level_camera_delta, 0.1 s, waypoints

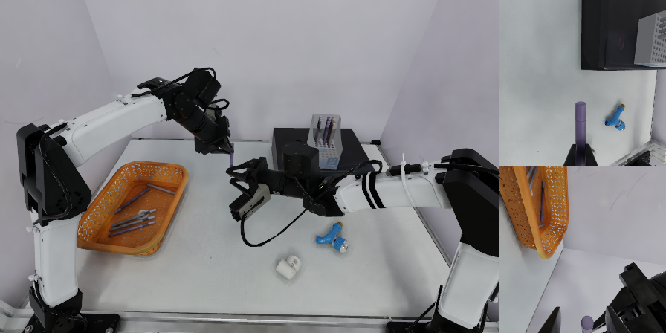R -39 440 464, -90 20 38, -21 -98 -1, 34. L -50 426 556, 52 81 28, 84 -54 0, 7. Camera 668, 1 66 75, 100 -1 0

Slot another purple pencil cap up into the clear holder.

R498497500501500501499 L498499500501500500493
